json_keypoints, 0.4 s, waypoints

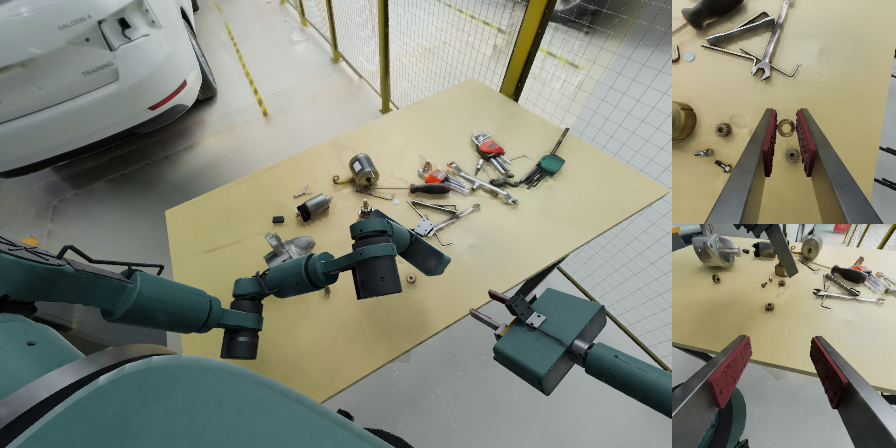R 505 -54 90, 35 77 -54, 91 -41 0, 44. L 583 92 84, 50 -17 -85, -33 -94 0, 14. Base. Head 29 56. Camera 249 29 650, 46 38 -80, 45 -88 -16
{"right": {"points": [462.8, -146.3, 154.0, 475.4, -40.8, 89.7, 534.0, -67.4, 89.7]}, "left": {"points": [522.8, 111.9, 186.1, 577.0, 75.5, 84.0, 588.2, 107.7, 84.2]}, "base": [0.0, 0.0, 0.000], "head": [0.499, 0.973]}

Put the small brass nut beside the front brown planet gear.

{"right": {"points": [463.0, -146.3, 153.9, 475.5, -40.7, 89.6, 534.3, -67.4, 89.7]}, "left": {"points": [514.0, 109.7, 186.5, 567.9, 75.4, 84.0, 577.5, 101.6, 84.1]}}
